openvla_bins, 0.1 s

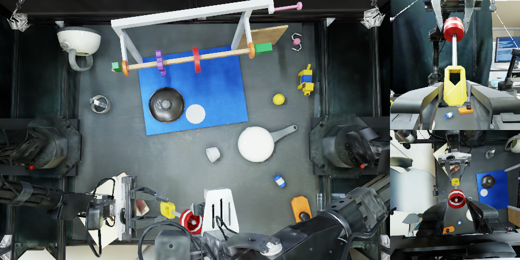R 1 177 502, -46 9 88, -1 -100 9, 42. L -73 186 616, 94 -3 -35, 1 100 -5, 32. Camera 870, -1 -6 -100

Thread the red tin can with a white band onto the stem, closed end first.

126 128 130 128 128 128 121 128 128 128 128 128 128 81
